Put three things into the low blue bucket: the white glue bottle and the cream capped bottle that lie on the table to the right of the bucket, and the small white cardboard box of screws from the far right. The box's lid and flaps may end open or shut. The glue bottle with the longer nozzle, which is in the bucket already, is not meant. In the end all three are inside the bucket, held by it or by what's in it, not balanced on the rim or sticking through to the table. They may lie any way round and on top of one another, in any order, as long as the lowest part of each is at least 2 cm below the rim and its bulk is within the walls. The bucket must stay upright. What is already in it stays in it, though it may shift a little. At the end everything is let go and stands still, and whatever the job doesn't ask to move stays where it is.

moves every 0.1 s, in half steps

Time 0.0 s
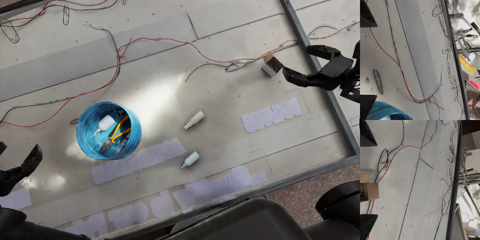C582 R587650319448558563578501563104e615623195 L378652253507559580600500492103e444643167

R484502490500494498500
R466506479499488496500
R439512465498474491494
R422514455499462487494
R418518449497452485489
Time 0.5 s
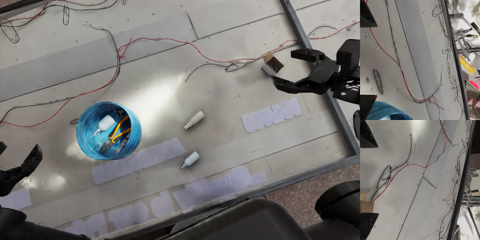C582 R574651311440562551562496578099e619620195 L378652253507559580600500492103e444643167

R418520449498448483492
R425518453498446481489
R429518454496446481492
R434518459496446481490
R434518459498444481493
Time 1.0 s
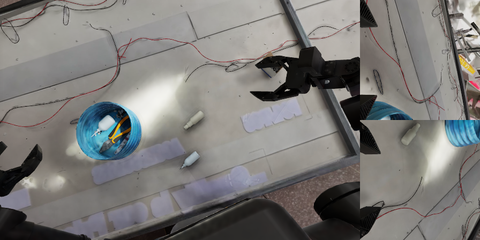C582 R556656299434573518517491598084e629609208 L378652253507559580600500492103e444643167

R437518462498444481490
R436518460498444481493
R435518462500446482490
R436520460500446482493
R430522458498444481490
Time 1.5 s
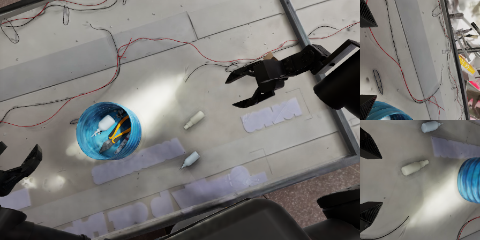C582 R539661288446583486467494594071e631599233 L378652253507559580600500492103e444643167

R426524458498444481493
R419524462502450484493
R410526462502458490500
R433528470501476496500
R454530477498488500500
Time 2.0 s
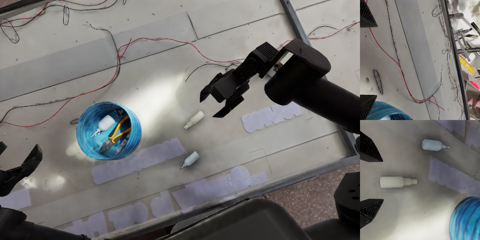C582 R522669278463588471437499578063e617611247 L378652253507559580600500492103e444643167

R482520489
R493506494
hold
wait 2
R493518496
R485534492
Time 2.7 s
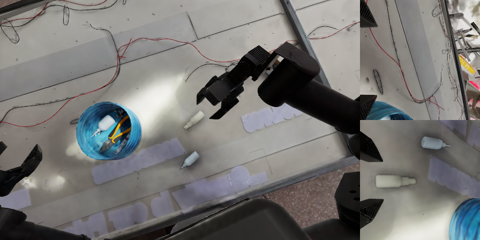C582 R520672278464588470436500577063e615613248 L378652253507559580600500492103e444643167

R477550484
R476558480
R478552478498500500490
R482544479498500500490
R485534484500500500488
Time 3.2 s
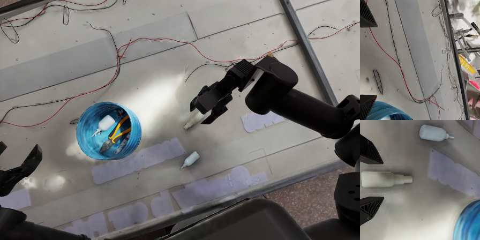C582 R515685274464588470436500577055e610619246 L378652253507559580600500492103e444643167

R489526487500500500492
R494514492498500500463
R499506496498500500465
R500502498500500500475
R500500498500498500490
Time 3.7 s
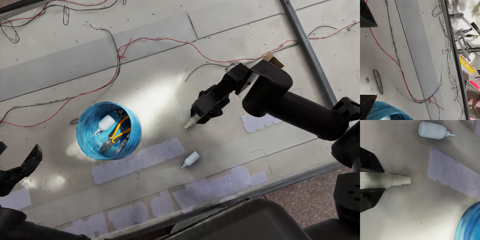C582 R514687273464588470436500577026e609620246 L378652253507559580600500492103e444643167

R500500500500498500490
R500500500500500500490
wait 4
R498480500
R496460499
R487428501
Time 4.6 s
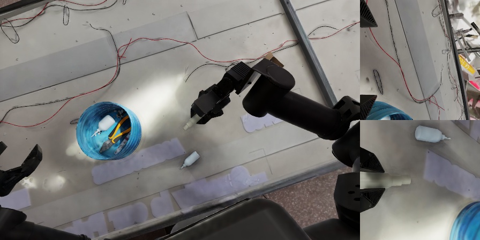C582 R514684272465588469436501577026e609620246 L378652253507559580600500492103e444643167

R477408503501502502490
R444394503504502507490
R418392497506502510490
R390408494506502510490
R375430491506502510490e406504564
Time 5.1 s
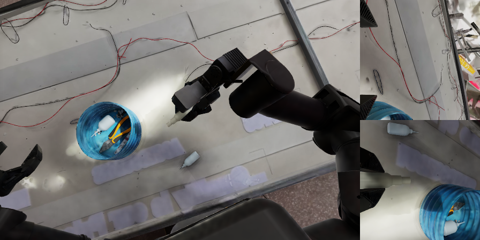C582 R496659271459587473439496579026e596622255 L378652253507559580600500492103e444643167

R363448488505502512490e399498562
R365458490508502510490
R363470488506502510490
R362478485504502509490
R378488487
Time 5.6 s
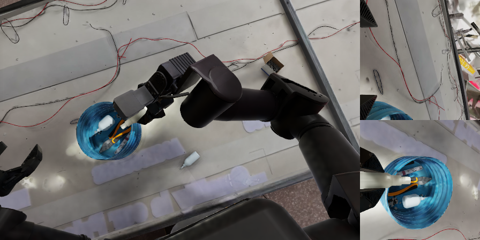C582 R464652269452585478442488581026e571622264 L378652253507559580600500492103e444643167

R394494489501500502490e408484515
R419500495e434482511
R441502496
R469502499
R490500498
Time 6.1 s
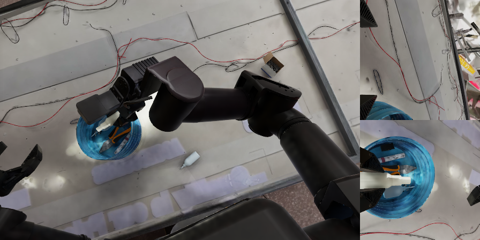C582 R446651267451584479443487581026e554620266 L378652253507559580600500492103e444643167

hold
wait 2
R488520497
R477538492
R463568481
R454586477
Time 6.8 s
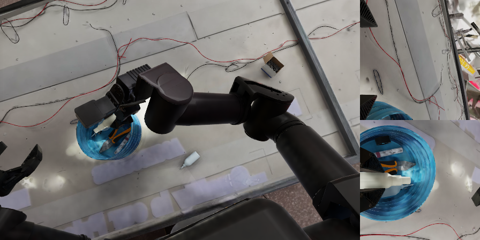C582 R440660266450584480443486581026e551622263 L378652253507559580600500492103e444643167

R455590473
R457584473e474508481
R462570477e476500490
R471556485
R476540490
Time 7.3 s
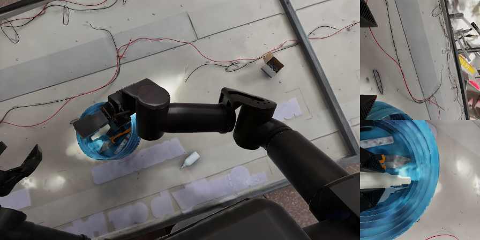C582 R430678262450584479443486581026e544624258 L378652253507559580600500492103e444643167

R482532489
R492518492500500502517
R498504500502500500517
R502500500500500500514
R502500500500500500505
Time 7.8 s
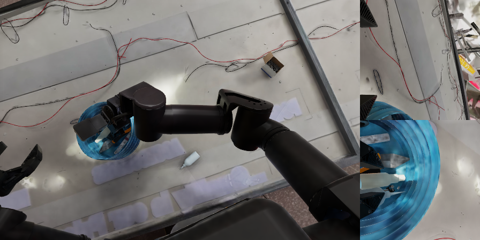C582 R428681260450584479443486581041e543624257 L378652253507559580600500492103e444643167

hold
hold
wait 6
R506482501
R512462503
R522432509
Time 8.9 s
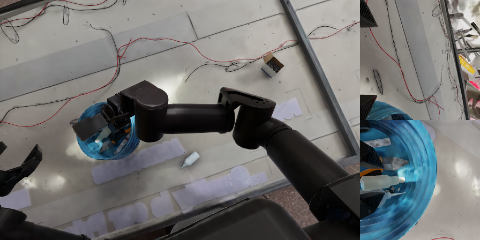C582 R431676260451584478443487581042e545623259 L378652253507559580600500492103e444643167

R532410514
R553394513502500500500e541462553
R570388509500498500500e550454557
R597410501502496499500
R612436488501496496500
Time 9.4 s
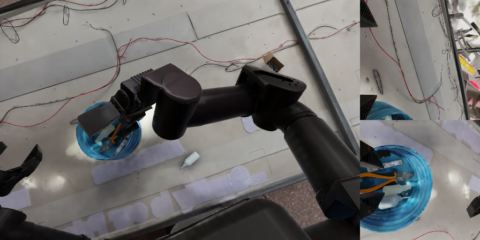C582 R449653260453585477441489580042e558616269 L378652253507559580600500492103e444643167

R628474473498496493506
R631494470497496495506
R636512465498496493510
R634516464498496493508
R635520462496496493510
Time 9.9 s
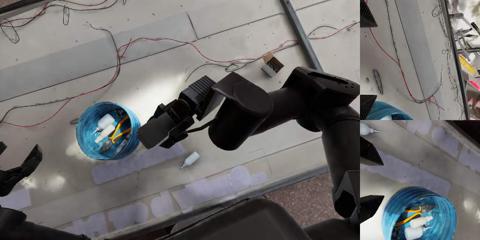C582 R480653253458587474438493578051e584615268 L378652253507559580600500492103e444643167

R635524462496496493507
R631532461496496493508
R627538460496496493506
R602552459496498493500
R578562459
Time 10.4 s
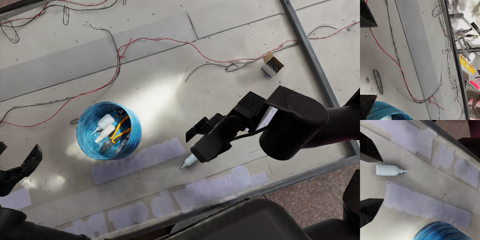C582 R510661244463588471435498576062e616607253 L378652253507559580600500492103e444643167

R540560462
R513554470
R500530482
R500510490
hold
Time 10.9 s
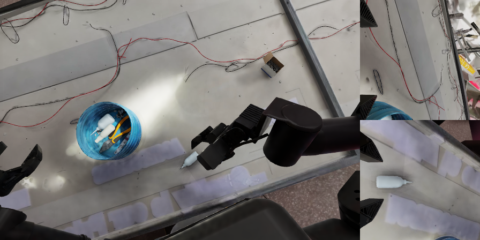C582 R515671238465588469435500576062e620606247 L378652253507559580600500492103e444643167

hold
R491518496
R485536492
R479552483
R478560478498502500500
R479554476498502500490
